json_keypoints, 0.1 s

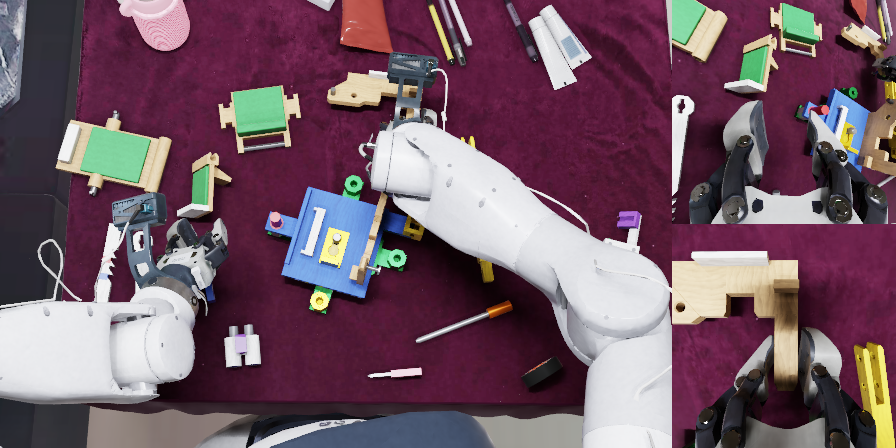R 594 -84 32, 54 -6 -84, -11 -99 0, 21. L 401 203 132, 76 -18 -62, 14 -90 42, 39. Camera 118 21 1326, 24 0 -97, 2 -100 0
{"right": {"points": [528.6, -76.7, 132.4, 595.9, -63.7, 31.8, 591.4, -104.7, 31.9]}, "left": {"points": [309.6, 224.1, 206.9, 405.0, 176.3, 144.6, 397.0, 229.0, 119.7]}}

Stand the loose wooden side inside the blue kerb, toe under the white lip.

{"right": {"points": [513.7, -66.6, 168.7, 582.9, -54.5, 70.9, 580.7, -74.3, 69.0]}, "left": {"points": [332.7, 195.4, 199.2, 436.8, 152.5, 150.8, 428.8, 192.2, 123.3]}}
